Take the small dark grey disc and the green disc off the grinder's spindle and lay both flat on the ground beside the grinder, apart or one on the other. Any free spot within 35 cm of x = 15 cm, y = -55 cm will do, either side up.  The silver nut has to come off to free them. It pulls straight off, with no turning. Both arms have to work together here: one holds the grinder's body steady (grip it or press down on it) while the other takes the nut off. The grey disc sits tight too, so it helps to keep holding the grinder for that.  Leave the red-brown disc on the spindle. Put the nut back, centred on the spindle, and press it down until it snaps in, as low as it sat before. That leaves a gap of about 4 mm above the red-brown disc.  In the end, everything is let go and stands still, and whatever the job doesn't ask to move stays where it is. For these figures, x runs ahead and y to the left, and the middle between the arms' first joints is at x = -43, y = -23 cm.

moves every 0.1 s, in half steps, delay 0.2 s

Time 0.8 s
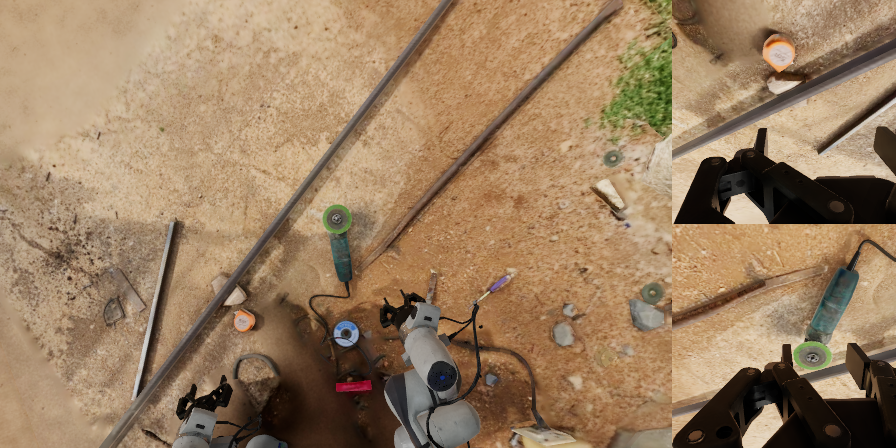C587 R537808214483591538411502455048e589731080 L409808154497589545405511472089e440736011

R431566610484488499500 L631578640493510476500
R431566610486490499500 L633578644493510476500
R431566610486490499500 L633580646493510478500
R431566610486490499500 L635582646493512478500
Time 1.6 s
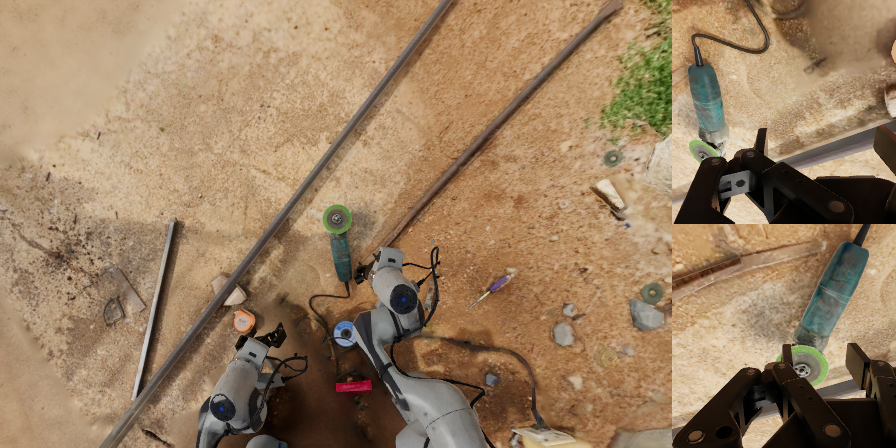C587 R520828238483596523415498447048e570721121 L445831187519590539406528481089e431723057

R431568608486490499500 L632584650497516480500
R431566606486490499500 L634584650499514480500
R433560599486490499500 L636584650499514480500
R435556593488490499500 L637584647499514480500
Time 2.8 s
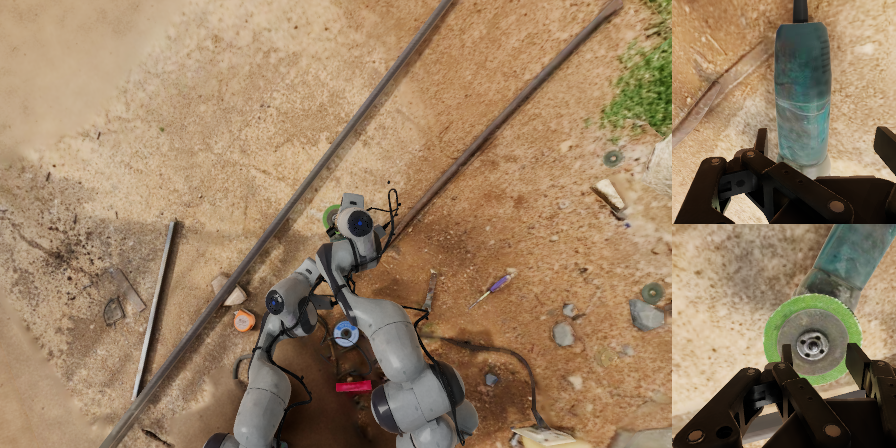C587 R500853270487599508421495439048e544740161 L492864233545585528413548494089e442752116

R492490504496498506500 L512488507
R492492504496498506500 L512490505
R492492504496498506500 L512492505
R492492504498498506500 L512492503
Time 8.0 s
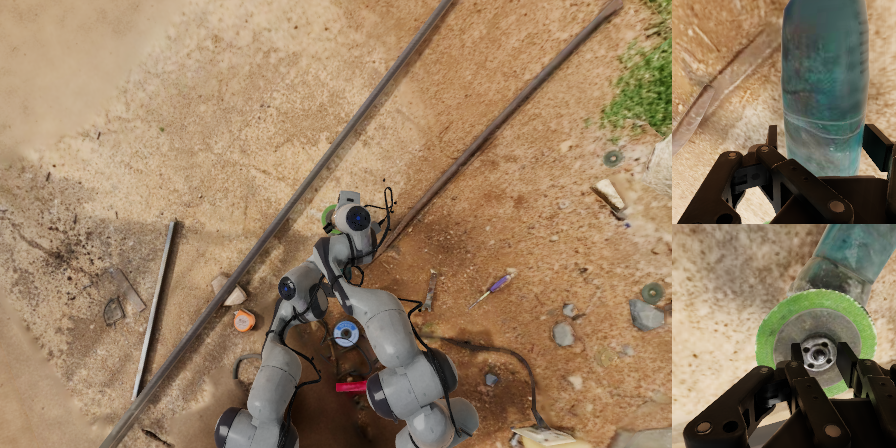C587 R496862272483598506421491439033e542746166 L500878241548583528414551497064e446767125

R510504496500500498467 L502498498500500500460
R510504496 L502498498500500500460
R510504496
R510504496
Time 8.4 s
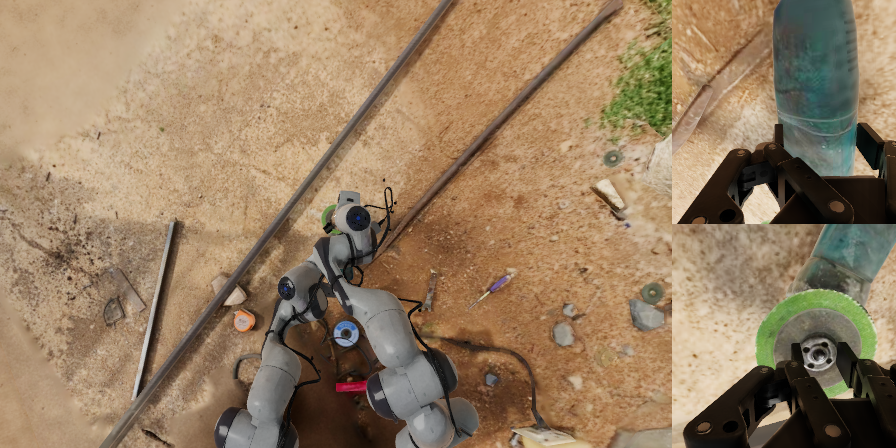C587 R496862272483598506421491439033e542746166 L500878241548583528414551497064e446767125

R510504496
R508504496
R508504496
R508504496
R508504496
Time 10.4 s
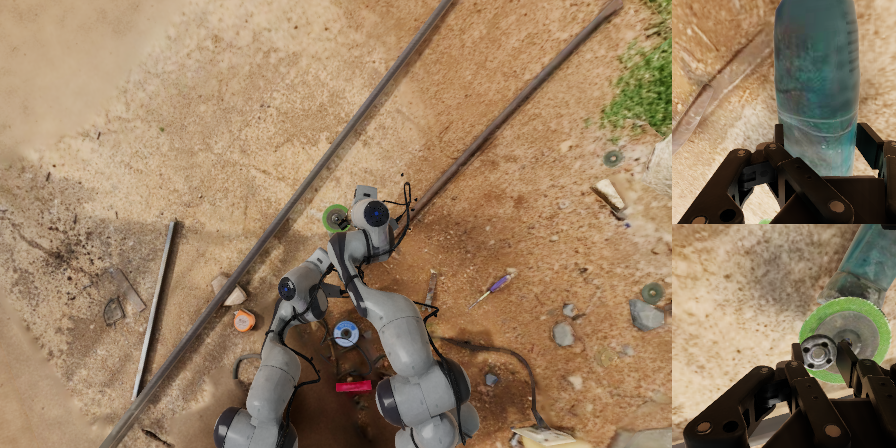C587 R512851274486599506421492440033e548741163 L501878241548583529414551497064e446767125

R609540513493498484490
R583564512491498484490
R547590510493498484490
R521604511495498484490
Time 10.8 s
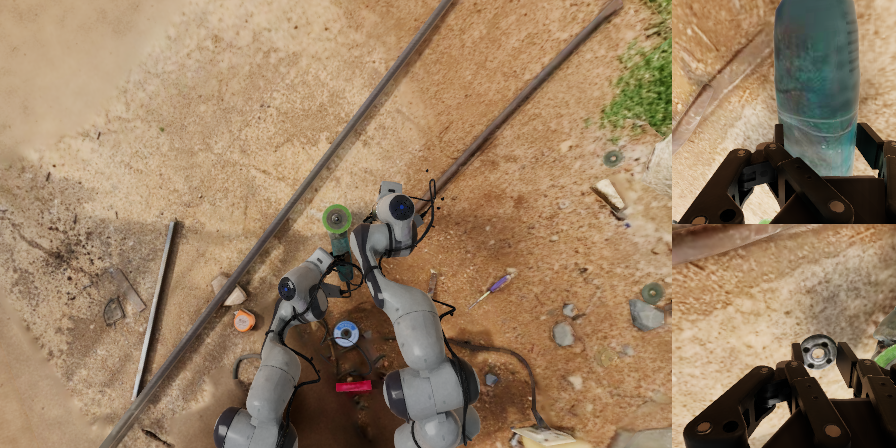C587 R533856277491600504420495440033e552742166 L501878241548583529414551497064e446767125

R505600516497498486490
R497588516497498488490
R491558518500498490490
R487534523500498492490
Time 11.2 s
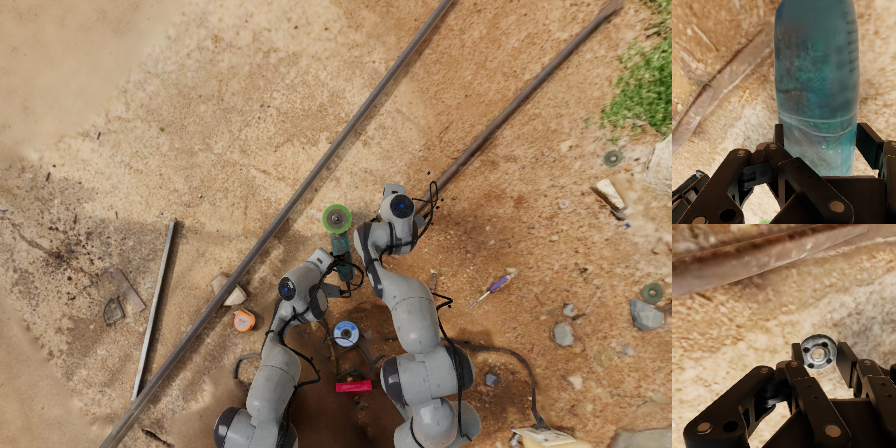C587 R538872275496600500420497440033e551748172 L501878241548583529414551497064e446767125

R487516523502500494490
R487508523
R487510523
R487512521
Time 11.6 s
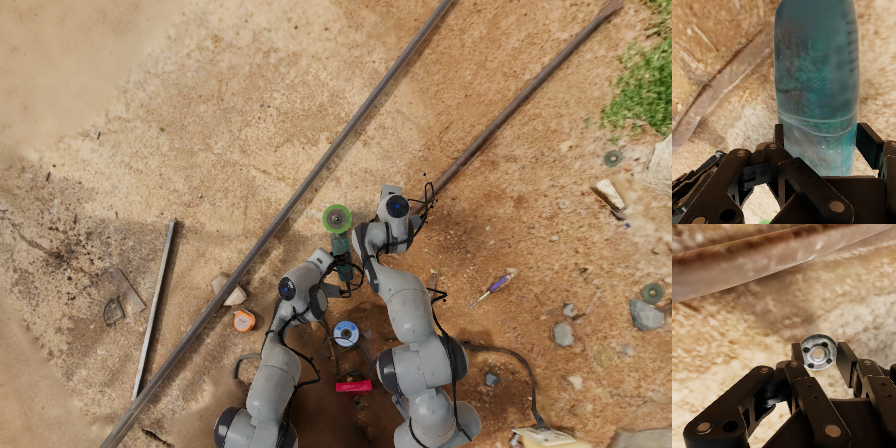C587 R539881275498600499420498440033e550752176 L501878241548583529414551497064e446767125

R487508521
R487502521
R487496521502500496524
R487490521502500496524
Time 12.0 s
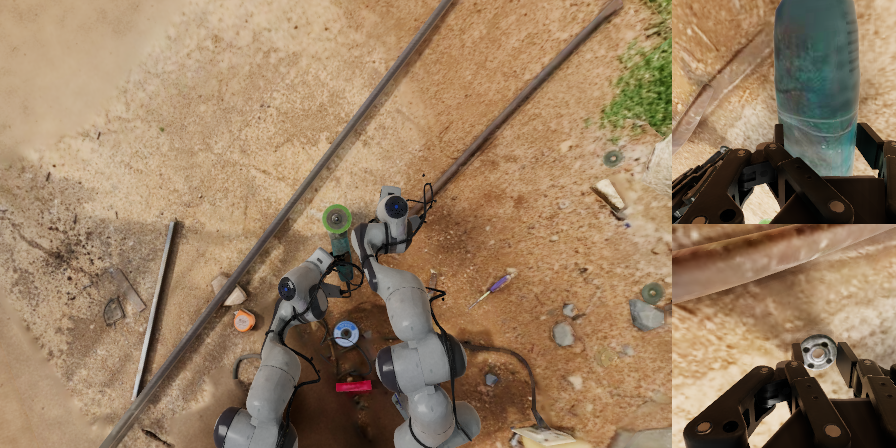C587 R539884275499600500420499440033e549754176 L501878241548583529414551497064e446767125

R489462517500500496524
R493436512500502496518
R492396506500502500536
R496360500500502502532
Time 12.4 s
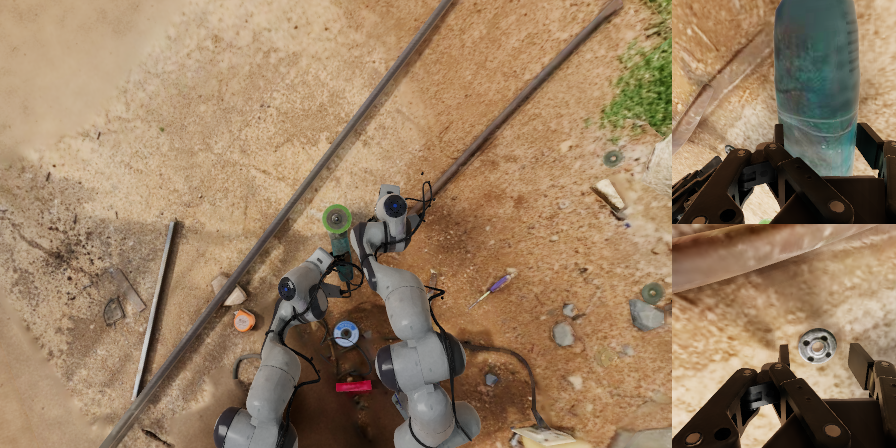C587 R538883278499600501421500439057e549753176 L501878241548583529414551497064e446767125

R488336491500502506530
R479326483500502508517
R439362471500502510500
R404404461500502510500
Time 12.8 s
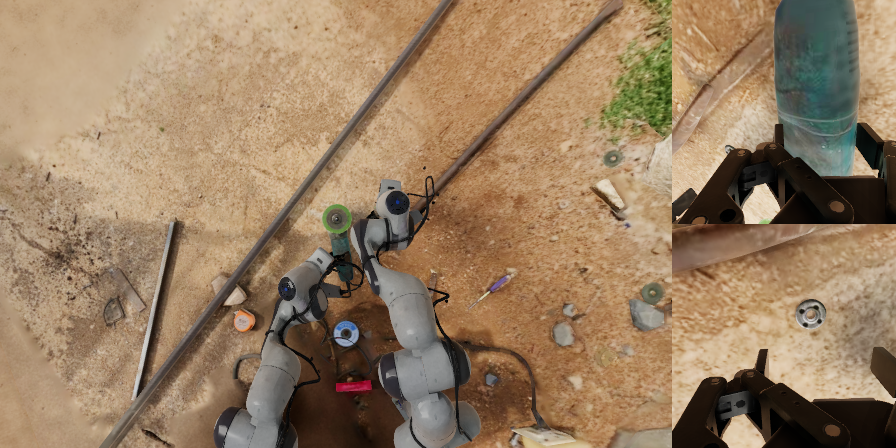C587 R535868280496600503421499439086e551749173 L501878241548583529414551497064e446767125

R370454452500502510500
R351488447498502510500
R355502451500504510500
R368504458502504510500
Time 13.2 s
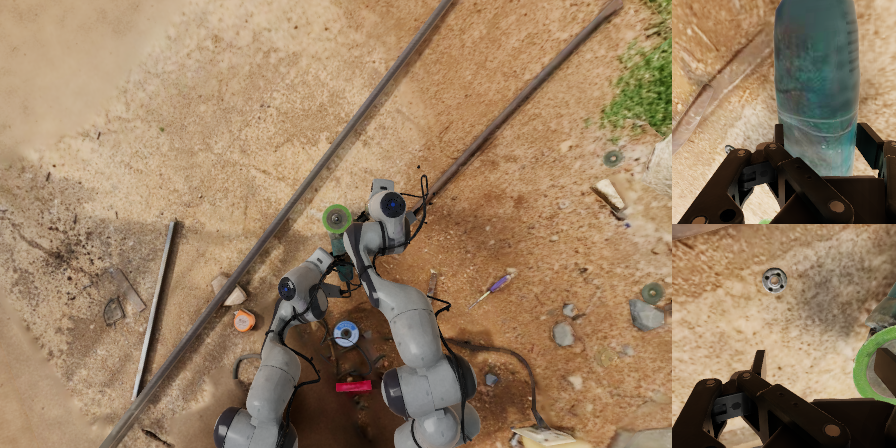C587 R522854278490599505422495438088e551742167 L501878241548583529414551497064e446767125

R396500469502506510500
R419498476500506508500
R451496486500506506500
R474494491498506504500
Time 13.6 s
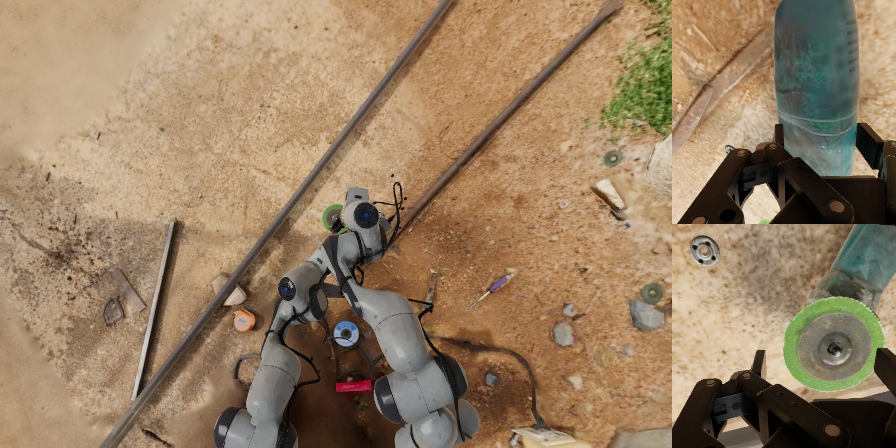C587 R503855272486599506423493437088e547742165 L501878241548583529414551497064e446767125

R488496497498506504500
R490496496498506504500
R492496496498506504500
R492496496
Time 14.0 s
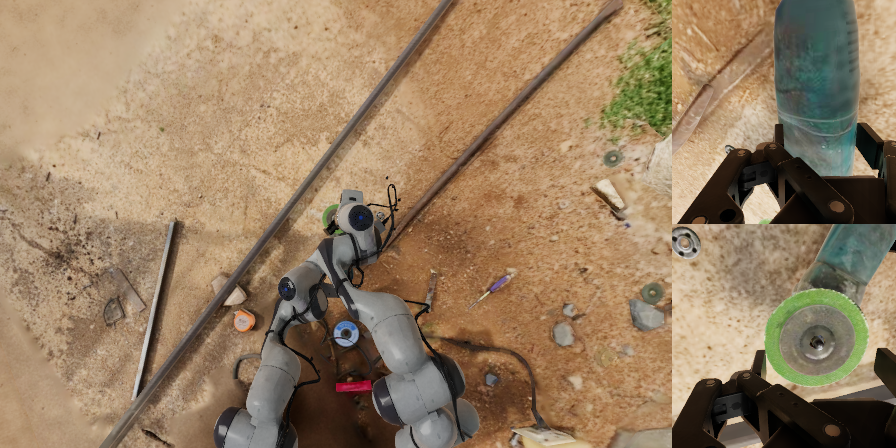C587 R499855271485599506422492437088e546743164 L501878241548583529414551497064e446767125

R492496496
R492496496
R492496496
R494496496
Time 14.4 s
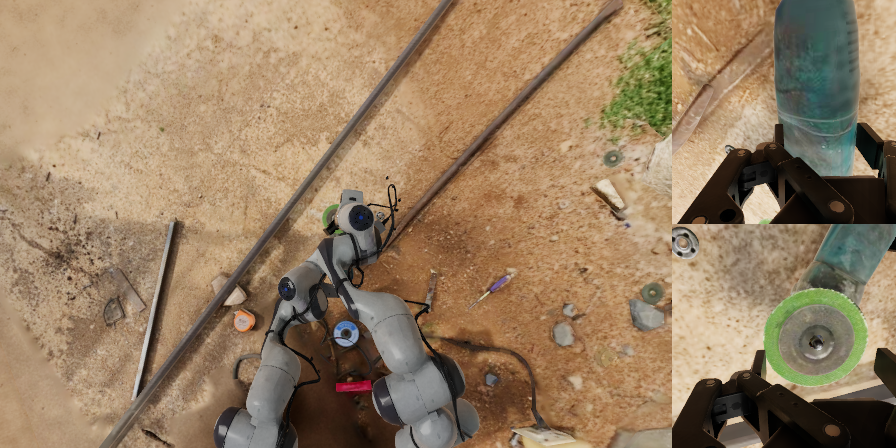C587 R499855271485599506422492438088e546743164 L501878241548583529414551497064e446767125

R496496498
R496496498
R498496498
R498496498
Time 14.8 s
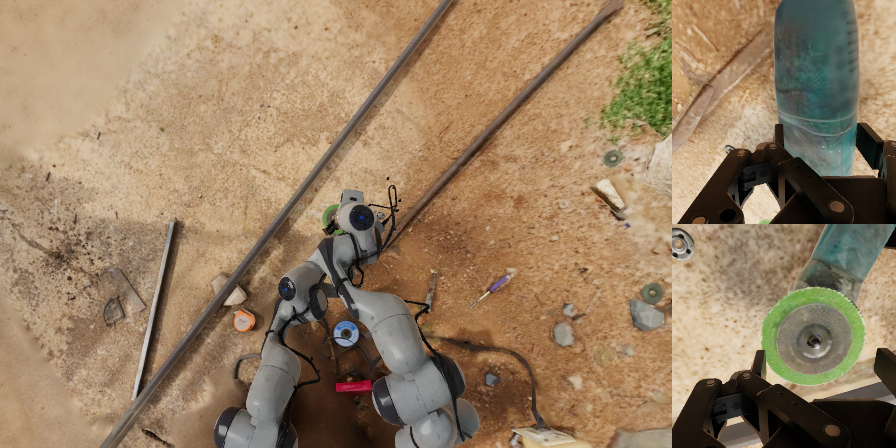C587 R499855271484598506421491439088e545743164 L501878241548583529414551497064e446767125

R498496498
R498496498
R498496498
R498496498
R498496498
R498496498
R496510498502500498500
R494526500502500496500
R492540500
R494554502502500494500
R498552506502500494500
R500548508502500494500
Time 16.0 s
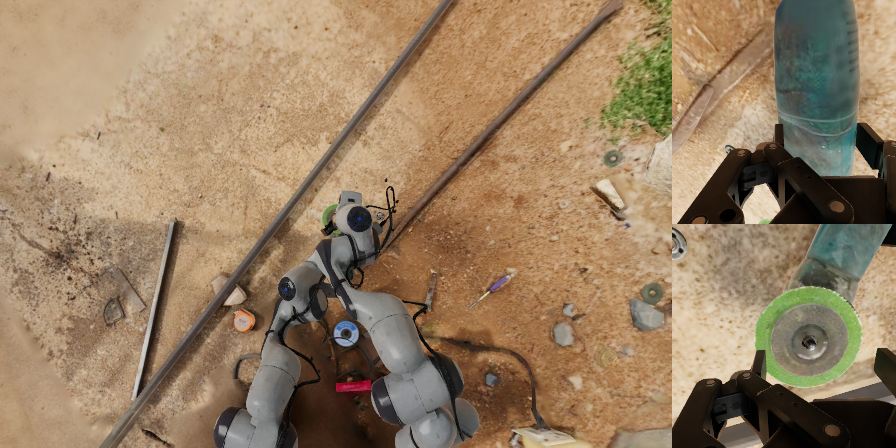C587 R497857271484598506421491439088e545743165 L501878241548583529414551497064e446767125

R502538508502498494500
R502532508
R502522508
R504514510
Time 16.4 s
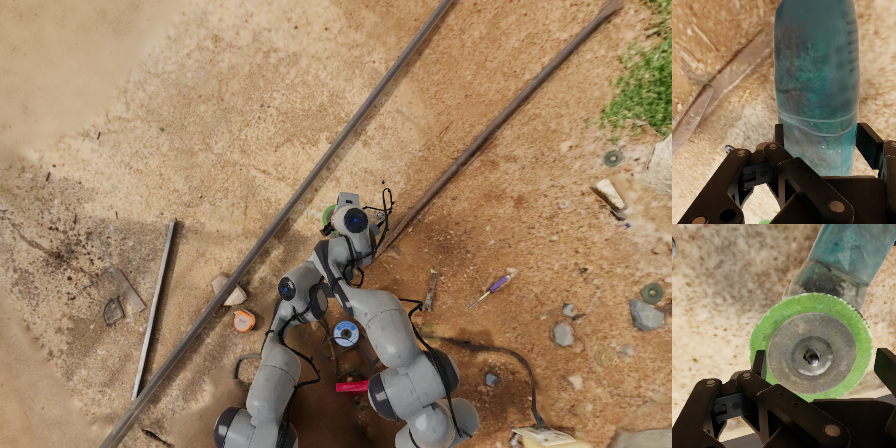C587 R496863270485599507421492440088e543745166 L501878241548583529414551497064e446767125

R504510510
R504506510
R504506510
R504506510
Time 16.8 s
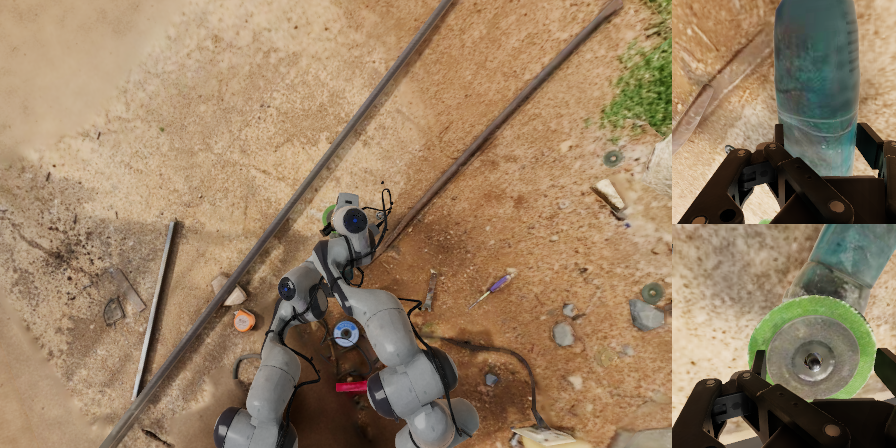C587 R496864270485599507421492440088e542746167 L501878241548583529414551497064e446767125

R504506510
R504506510
R504506510
R504506510
R502506508
R502504508
R500502504
hold
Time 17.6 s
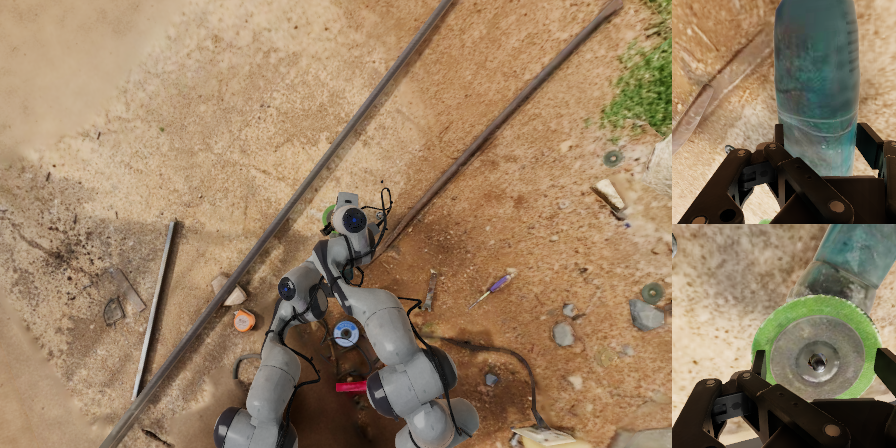C587 R497865271487599507421494439088e542747167 L501878241548583528414551497064e446767125

hold
R500498500500502500460
R500498500500502500460
R500498500500502500460
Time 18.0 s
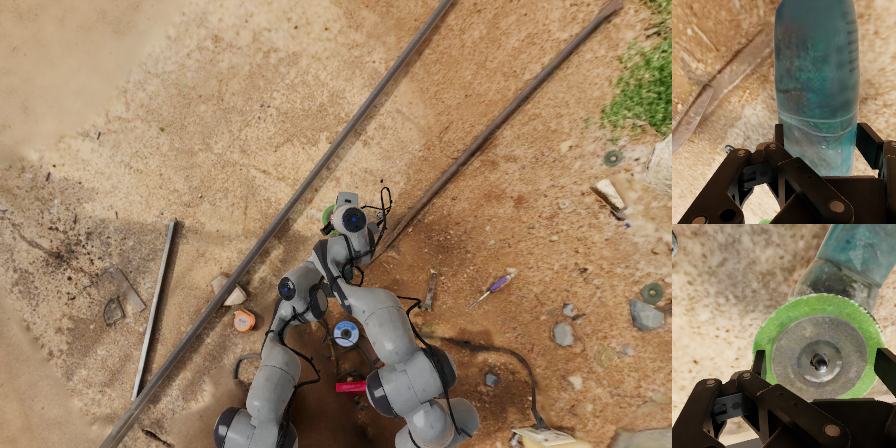C587 R497866271487599507421494439088e542747168 L501878241548583528414551497064e446767125

R500504498500500500460
R500504498500500500460
R500504498500500500460
R500504498
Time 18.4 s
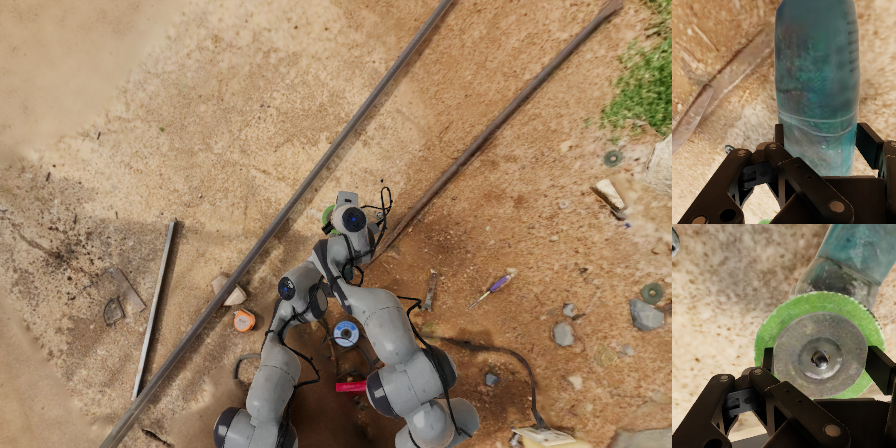C587 R497865272487599507421494439076e542747167 L500878241548583528414551497064e445767125

R500504498
R500504498
R500504498
R500504498
R500504498
R500504498
R500504498
R500504498
R500504498
R500504498
R504484496 L500506498
R506464496 L500510498
R508444494 L500510498
R512424491 L500510498
R520408499 L500510498
R530392505 L500510498
R554396533498500496490 L500506500
R575408558496500494490 L500500500
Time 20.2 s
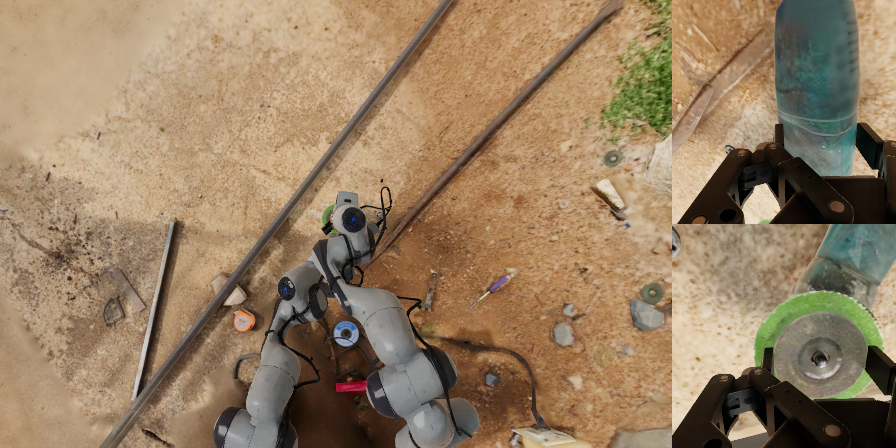C587 R497864272487599508421494439076e543747167 L500878241548583528414551497064e445767125

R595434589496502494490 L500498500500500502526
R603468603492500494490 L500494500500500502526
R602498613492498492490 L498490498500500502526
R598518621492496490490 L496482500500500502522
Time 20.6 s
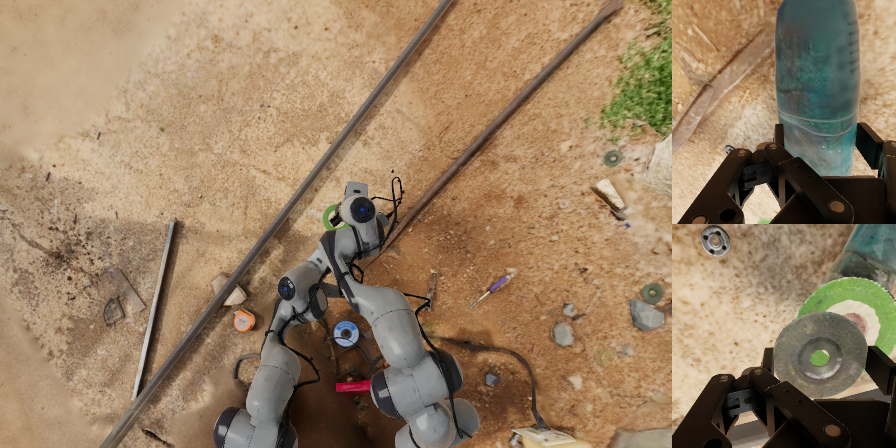C587 R507854279490599508419497441076e545746168 L501878241548583528414551497065e445767125

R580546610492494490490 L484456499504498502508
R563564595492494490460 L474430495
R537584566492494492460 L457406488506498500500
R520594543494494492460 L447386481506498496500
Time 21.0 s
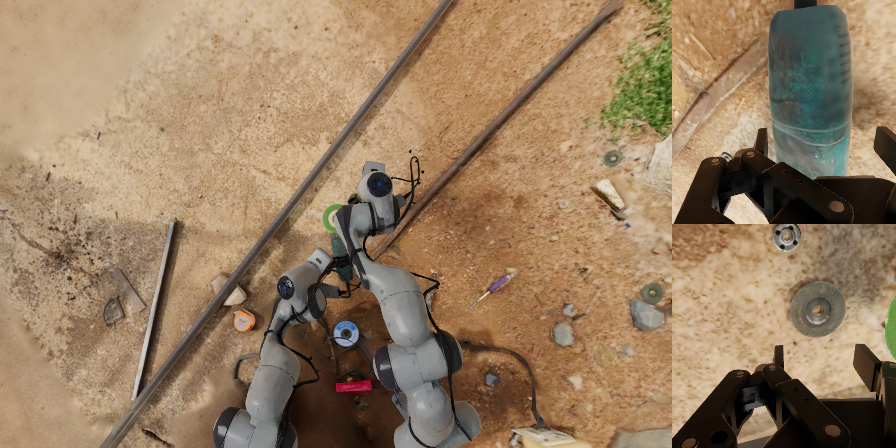C587 R522860296496600504418499442051e548759179 L499879239548584526414551496089e444765124

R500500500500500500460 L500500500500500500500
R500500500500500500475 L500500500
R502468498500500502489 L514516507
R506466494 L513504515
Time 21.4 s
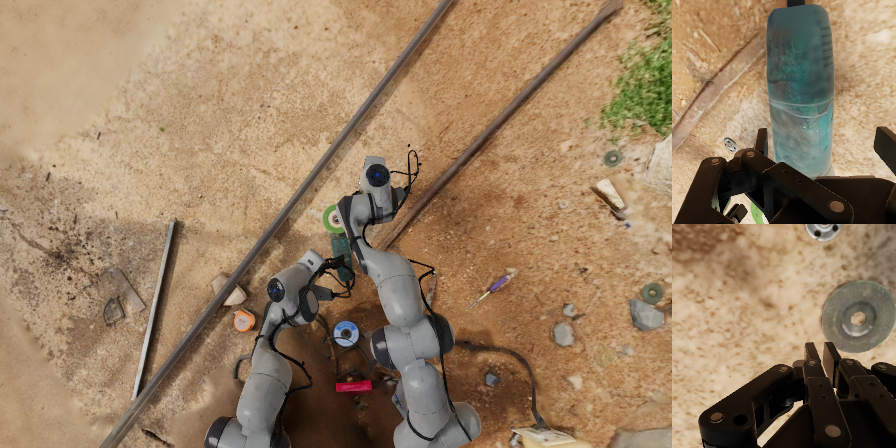C587 R524874299499600503419500442006e547771186 L494873237549584525414551495089e442761122

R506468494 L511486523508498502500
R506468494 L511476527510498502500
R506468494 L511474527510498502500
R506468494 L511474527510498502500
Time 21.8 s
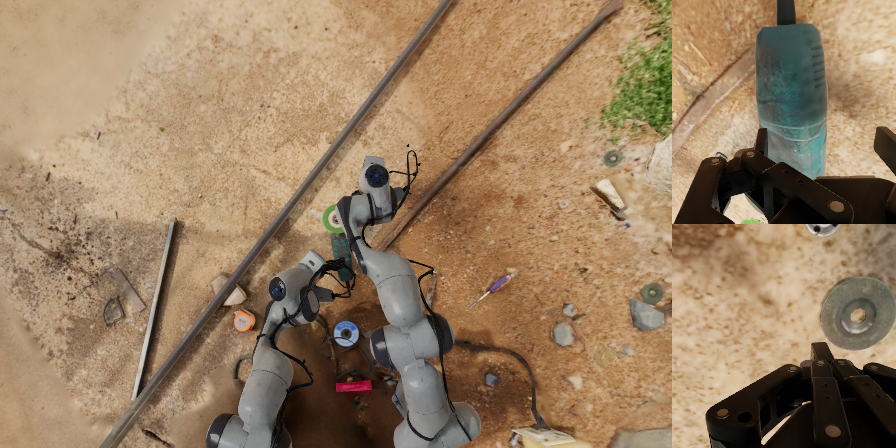C587 R524874300499600503419501441000e547771186 L495877235548585522414551494089e442762123

R506468492498478500540 L503446526512498501500
R506470490496454500540 L497418522516498501500
R503478486496432500540 L483396525520494493500
R501486484494422500540 L471382525521492483500
R499490484494418500540 L456398532522488465500
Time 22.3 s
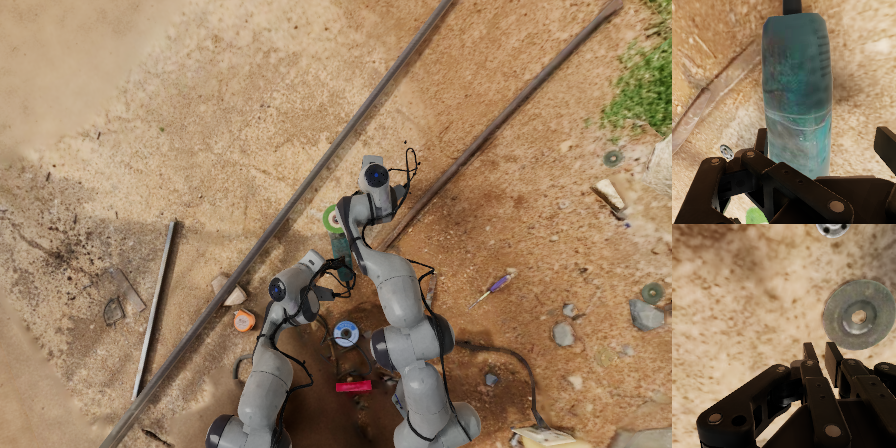C587 R524872300500600504426502432020e547770185 L495873238549584525414551495089e441761123

R499490484492418500540 L442422539524486451500
R495490482494418500536 L434444549523484443500
R493488480494416500523 L433460559521482439500
R489488475494416502510 L447472571521480437466
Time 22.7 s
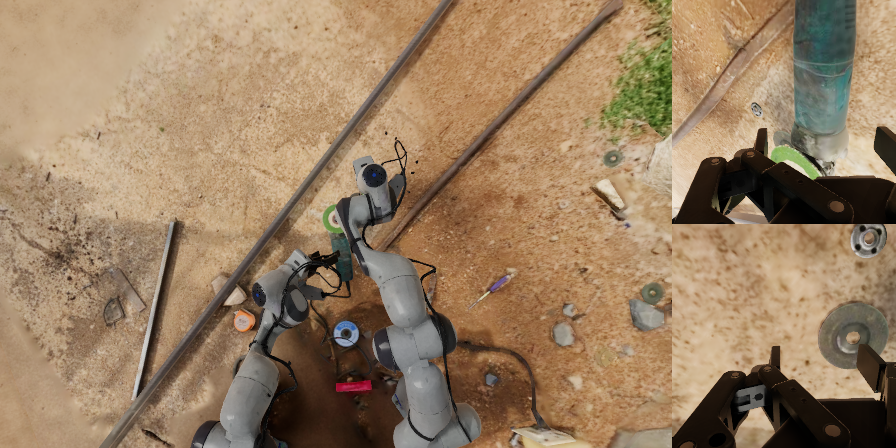C587 R523872298500600502459502409072e549770186 L490860243561571535425566497089e432758121

R486488465494416502500 L462478580521480433466
R484488457494416502500 L481486593521480435467
R483488449496416502500 L493492598521480437482
R483486447496422504500 L499498592518482449500
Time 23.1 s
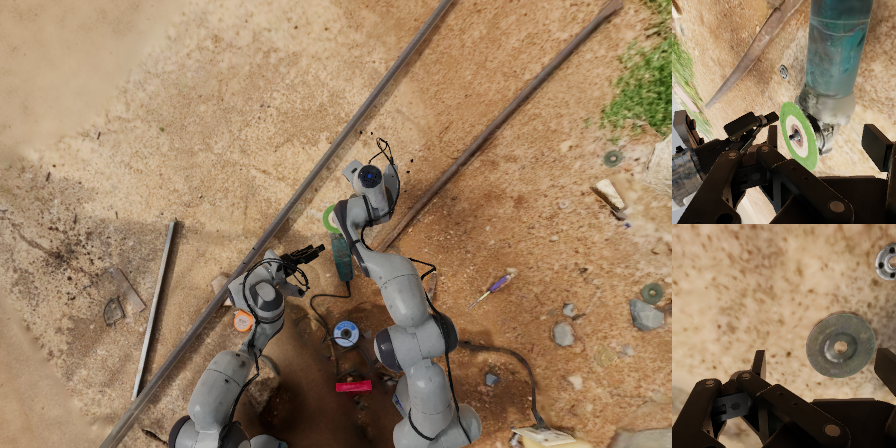C587 R520873296501600501505501400088e550769185 L481856250578542547453588499058e415766125

R486486451498428504500 L502500582516484457500
R494486460498450504500 L499494564511488471500
R501486472498470504500 L496486546507490484500
R505488482498484502500 L494480534506490492500
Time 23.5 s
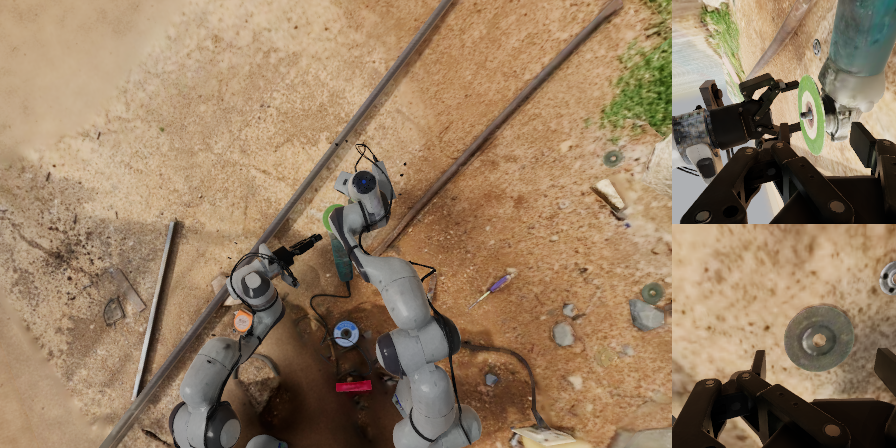C587 R517873291501600500536500407088e550766184 L482858258582523552472596502055e409778129

R507488488498492502500 L493478526506492496500
R507490490500494504500 L495480520504494496500
R506490490500494504500 L495484518504494498500
R506490490498494504500 L495486516504494498500
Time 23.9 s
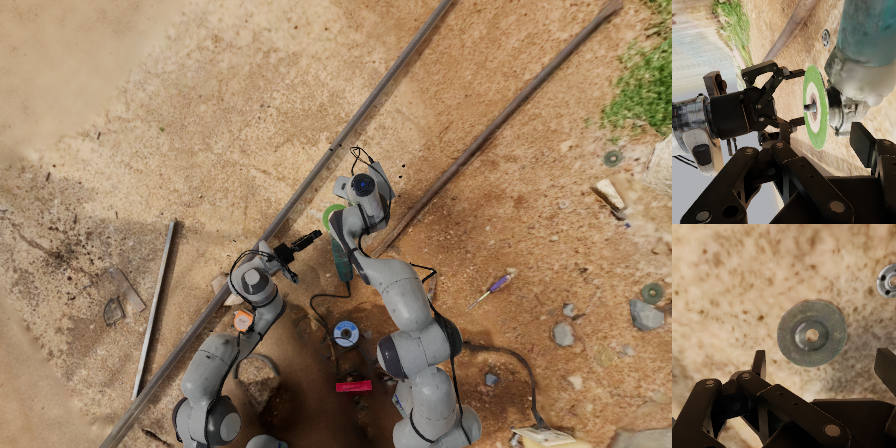C587 R517872289501600500543500410088e551764183 L482858261582519554476597503055e409782130

R506488490498494504500 L495486516504494498500
R506486490498494504500 L495488516504494498500
R506486490498494504500 L495488516504494498500
R506486490 L495488516504494498500
R506486490 L495488516504494498500
R506488490 L495488516504494498500
R506488490 L495490514502494498500
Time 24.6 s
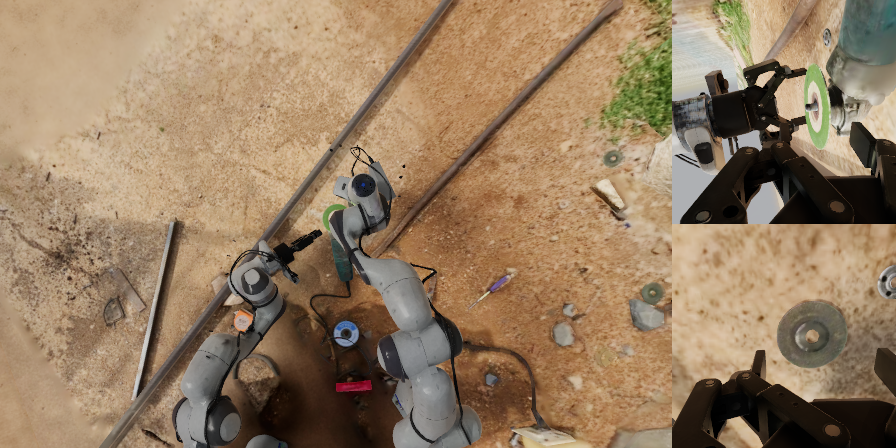C587 R517873289501600500543500410088e551764183 L482858261582519554476597503055e409782130

R506488490 L494494510
R504490490 L494500508
R504492492 L494504506
R502492492 L496504504
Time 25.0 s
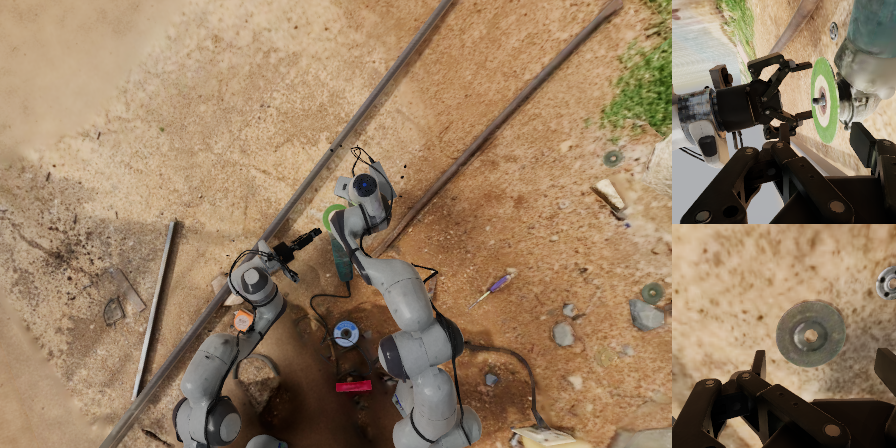C587 R517872289500600500544500410088e551763183 L482856262582517555477597504055e409782130

R504492492 L496504504
R504492492 L496504504
R504492492 L496504504
R504492492 L496504504
R504492494 L496504504
R504494494 L496502502
R504496496 L498502502
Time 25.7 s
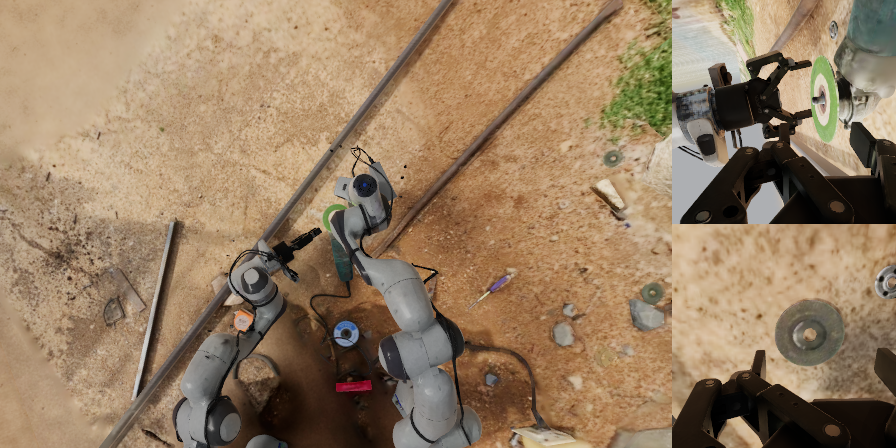C587 R517872289500600500544500410088e552763183 L481856262581517556477597504055e409782130

R502498496
hold
hold
hold
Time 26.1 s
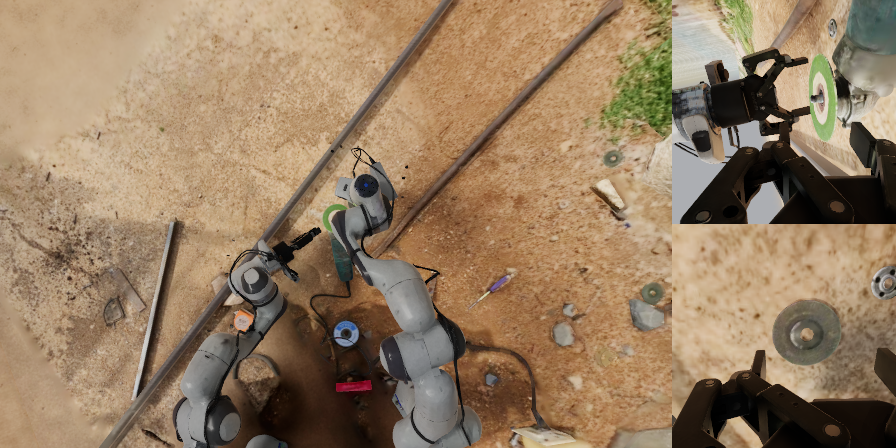C587 R517871288499600499545500411088e552762183 L481856263581517556477597504055e409782130

hold
R500516500
R500532502
R500548504502500498500
R498560506
R497568512
R497574514
R497566516
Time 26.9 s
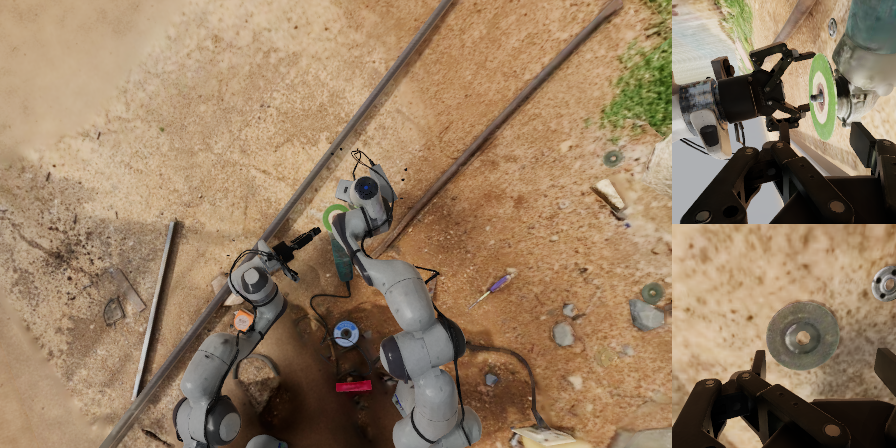C587 R518875287499600499546500411088e552763183 L481856263581517556477597504055e408782130

R495556518
R495542518
R495532520
R495528520
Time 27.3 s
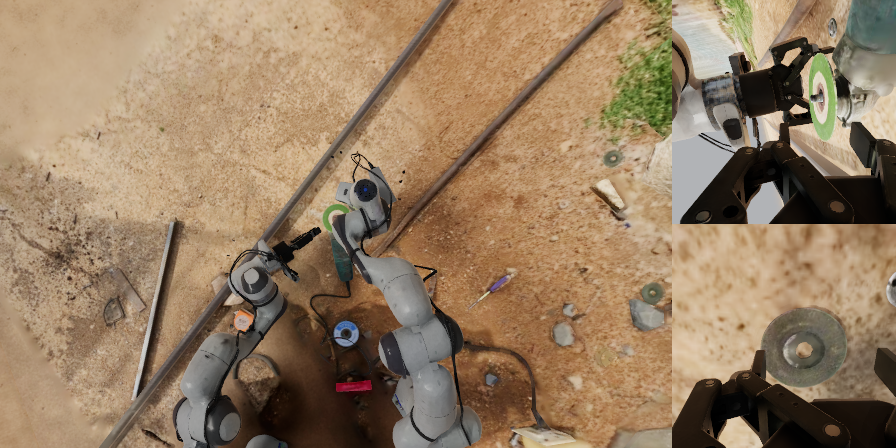C587 R518883286499600499546499411088e552766185 L481856263581517556477597504055e408782130

R495528522
R495526522
R495524522
R495520522
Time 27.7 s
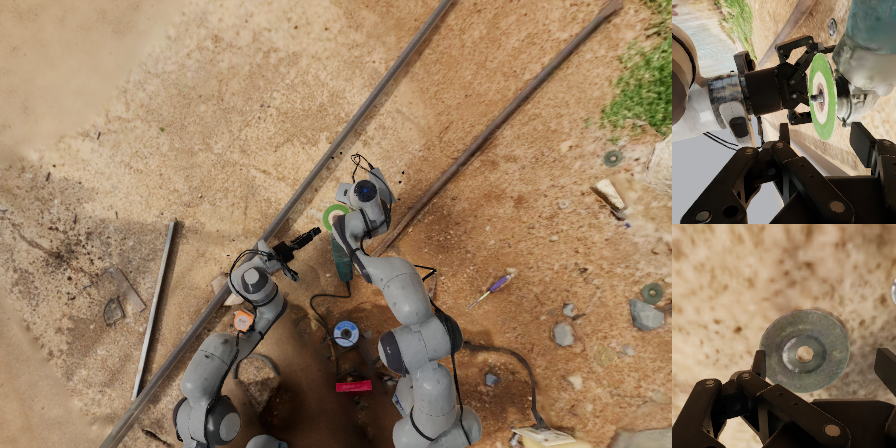C587 R518885286499600499546499411088e552767185 L481856263581517556477597504055e408782130

R495518522
R495514522
R495508522
R495506522
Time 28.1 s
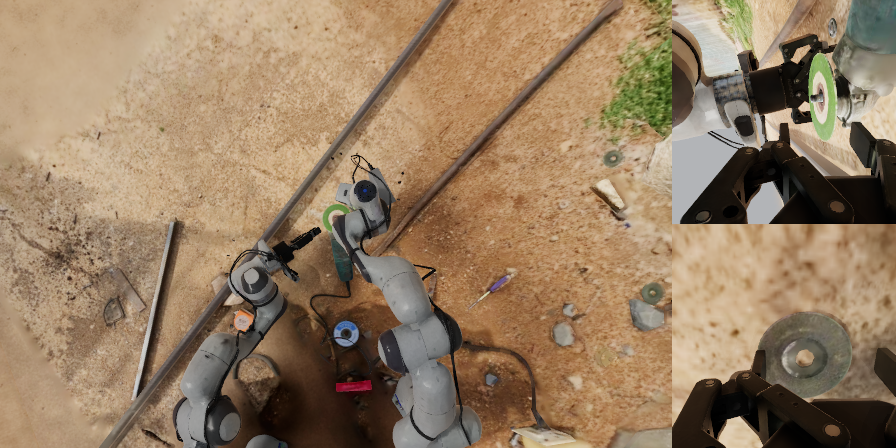C587 R518887286499600499546499411088e552768186 L481856263581517556477597504055e408782130

R495506522
R495506522
R495506522
R495506522
R495506518
R497506516
R497506514
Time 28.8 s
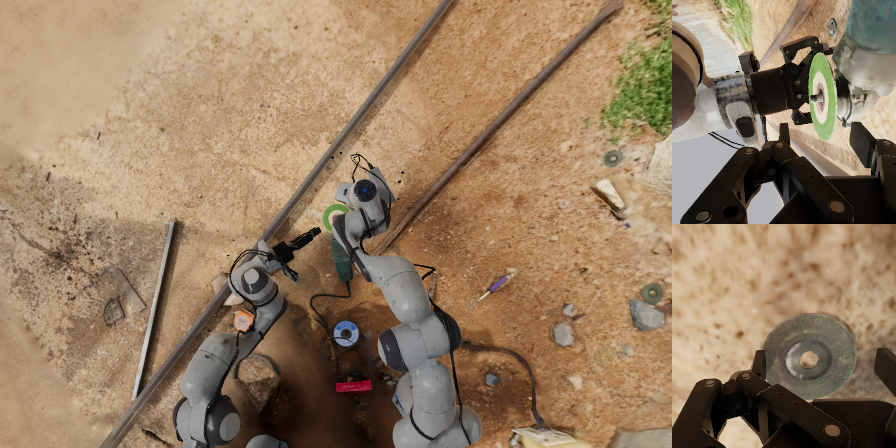C587 R518887287499600499546500411088e552769186 L481856263581517556477597504055e408782130

R497506514
R497506514
R497506514
R497506512
R498504508
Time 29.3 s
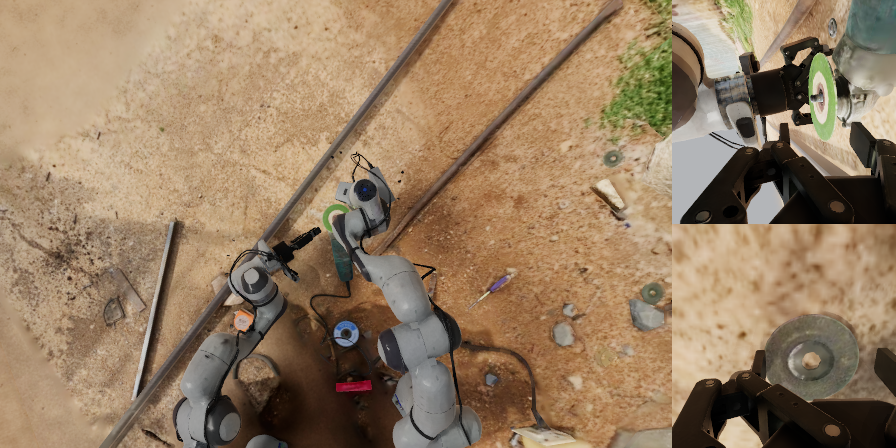C587 R518887288499600500546500411088e551770186 L481856263581517556477597504055e408782130

hold
hold
R502500494
R504500494
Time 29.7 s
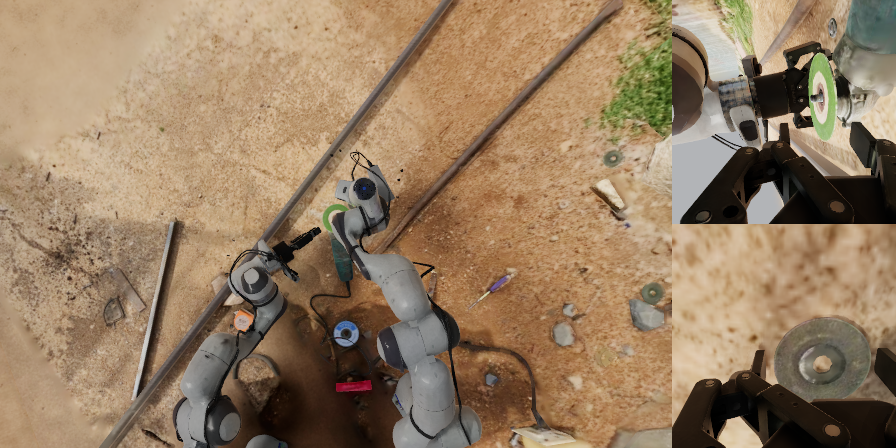C587 R517888290499600501546501411088e551771187 L481856263581517556477597504055e408782130

R504500492
R504500492
R504500492
R504500492
R504500492
R504500492498500498460
R504500492498500498460
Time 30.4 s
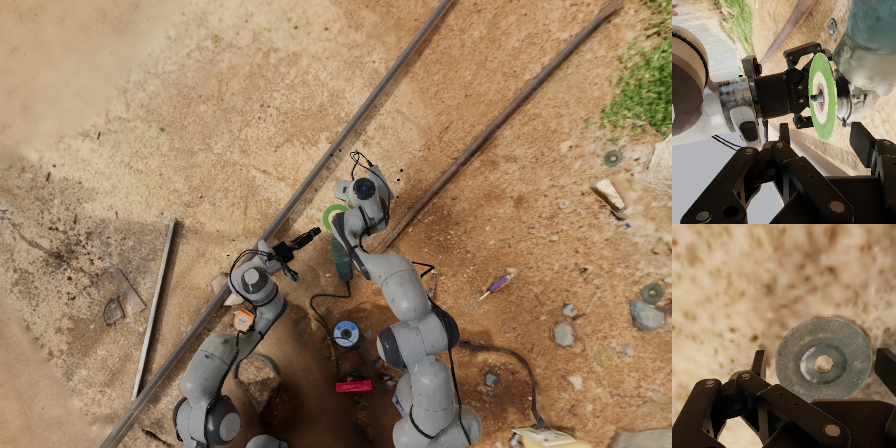C587 R517888290499600501545501411088e551771187 L481856263581517556477597504055e408782130

R504500492498500498460
R507510486496500498460
R507510488498500498460
R507510488498500500460
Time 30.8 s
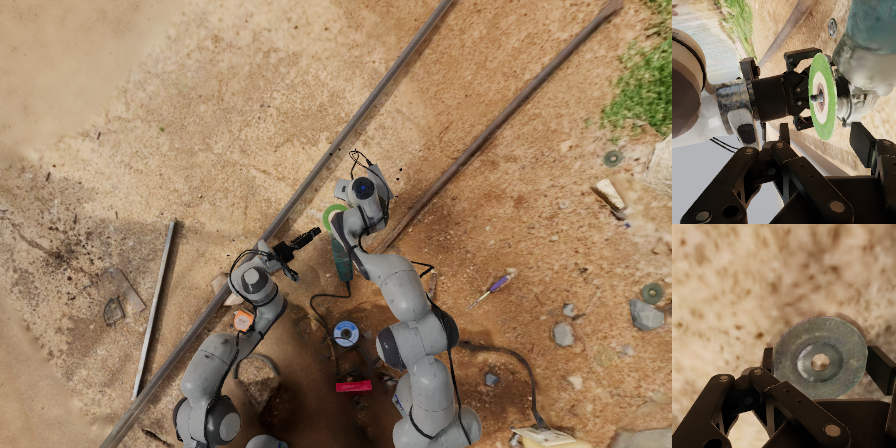C587 R517887290500600501545501411076e551771187 L481856263581517556477597504055e408782130

R507510488
R507510488
R507510488
R507510488
R507510488
R507510488
R507510488
R507510488
R507510488
R507510488
R507510488
R507488488
R507468488
R512454495498512500490
R516440503498522500490
R521440519498540500490
R524448531500554502490
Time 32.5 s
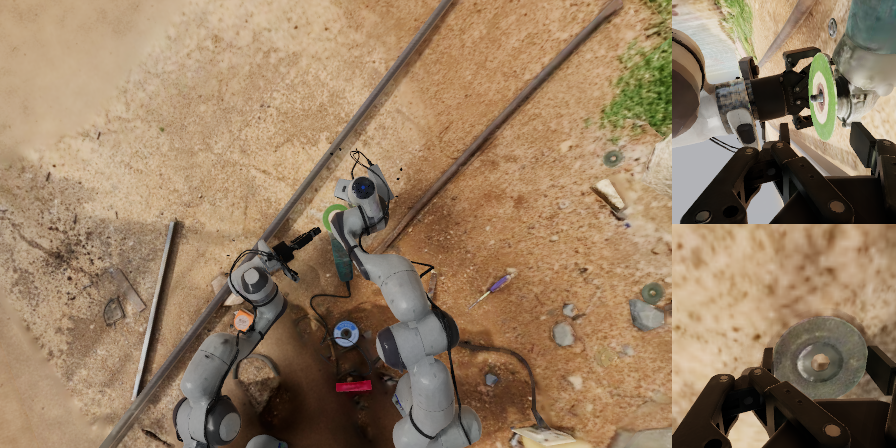C587 R518886290501600500542500409076e551771187 L481856263581517556477597504055e408782130

R522462541500562504490
R518474545500566506490
R512488545500562506490
R506498548500556506490
